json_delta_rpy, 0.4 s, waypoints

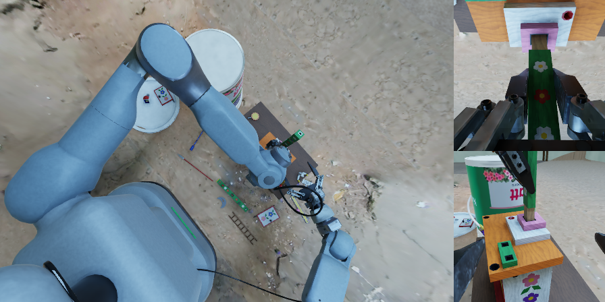R 511 -114 329, 26 95 -17, 96 -26 6, 100. L 523 -22 356, 50 3 -86, -6 100 0, 22. Camera 274 3 1205, 9 11 -99, 77 -64 0

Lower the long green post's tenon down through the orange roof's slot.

{"right": {"position": {"x": 0.0, "y": 0.0, "z": -0.1}, "rotation": {"roll": -0.1, "pitch": 0.1, "yaw": 0.0}, "grip": 1.00}, "left": {"position": {"x": -0.1, "y": -0.1, "z": -11.1}, "rotation": {"roll": 0.1, "pitch": -0.1, "yaw": -0.1}, "grip": 0.00}}
